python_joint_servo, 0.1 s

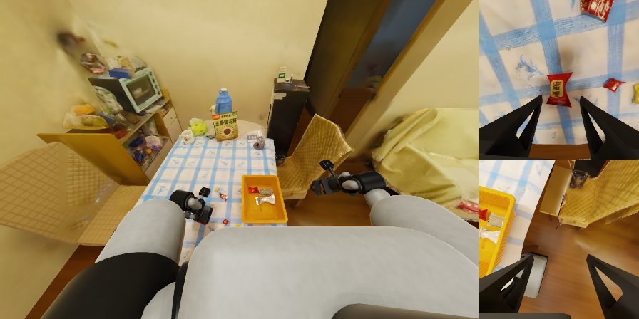R joints 26 45 24 -136 23 70 -24, 429 -331 148, 48 13 -87, 26 -97 0, 89. L joints 30 41 3 -136 36 82 9, 318 238 56, 17 -5 -98, -24 -97 1, 62. Torso joints 707. Base. Camera 66 61 711, 69 0 -72, 0 -100 0
right.servo_j([0.457, 0.777, 0.413, -2.365, 0.405, 1.220, -0.425])
right.gripper.move(0.089)
left.servo_j([0.519, 0.708, 0.057, -2.370, 0.627, 1.432, 0.158])
left.gripper.move(0.062)
torso.move(0.707)
base.move(0.000, 0.000, 0.000)

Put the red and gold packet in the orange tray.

left.servo_j([0.531, 0.651, 0.077, -2.340, 0.624, 1.435, 0.184])
left.gripper.move(0.074)
